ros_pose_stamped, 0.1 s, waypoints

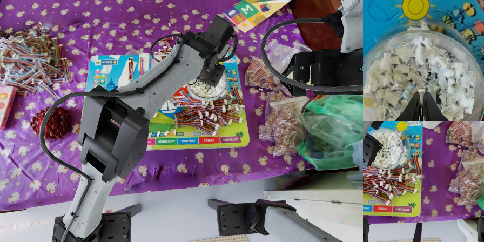R 278 -274 301, 46 2 -89, 1 -100 -1, 98. L 441 -132 62, 33 -27 -91, -56 -83 4, 5. Camera 91 -6 612, 33 -5 -94, -6 -100 3
right_pose: {position: {x: 0.2781, y: -0.2744, z: 0.3010}, orientation: {x: -0.971, y: -0.003, z: -0.239, w: 0.008}}
right_gripper: {position: 0.0982}
left_pose: {position: {x: 0.4409, y: -0.1318, z: 0.0616}, orientation: {x: 0.934, y: -0.282, z: 0.201, w: 0.082}}
left_gripper: {position: 0.0054}

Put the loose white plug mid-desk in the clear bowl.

right_pose: {position: {x: 0.2781, y: -0.2743, z: 0.3011}, orientation: {x: -0.971, y: -0.003, z: -0.239, w: 0.008}}
left_pose: {position: {x: 0.4444, y: -0.1380, z: 0.0518}, orientation: {x: 0.931, y: -0.286, z: 0.209, w: 0.088}}
left_gripper: {position: 0.0033}
